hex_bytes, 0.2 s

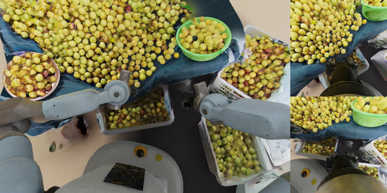R 200 939 214, -14 95 30, 94 4 33, 42. L -73 961 277, 11 94 32, 95 -1 -30, 41. Camera 1357, 0 97 24, 100 0 0

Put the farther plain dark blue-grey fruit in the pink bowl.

8008008008008008009898017F386A8028078039C3
